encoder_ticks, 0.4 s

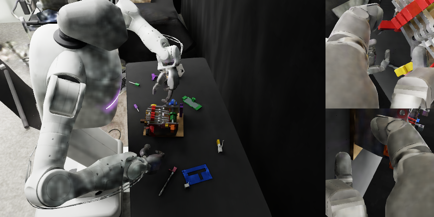R joints -16 -69 71 112 -67 -6 -8, 285 -179 81, -1 86 -51, -76 33 56, 35, tips -49 -73 198, -45 -117 199, -24 -78 97, -5 -82 91, 16 -87 80. L joints 85 -44 -6 93 -71 38 1, 345 74 191, -66 -20 -72, 73 -42 -55, 47, tips -50 67 199, -48 123 199, -25 77 99, -5 79 94, 14 83 85. Camera 259 -829 1058, 8 68 -73, 99 -12 0
1865,1257,2855,3326,1290,1981,1958,35,-49,-73,198,-45,-117,199,-24,-78,97,-5,-82,91,16,-87,80,3010,1547,1975,3101,1242,2475,2064,47,-50,67,199,-48,123,199,-25,77,99,-5,79,94,14,83,85

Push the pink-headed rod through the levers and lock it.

1862,1239,2851,3335,1224,1932,1914,38,-48,-74,198,-45,-117,199,-24,-78,97,-5,-82,91,16,-87,80,3010,1547,1975,3101,1242,2475,2064,49,-49,68,199,-48,123,199,-25,77,99,-5,79,94,14,83,85
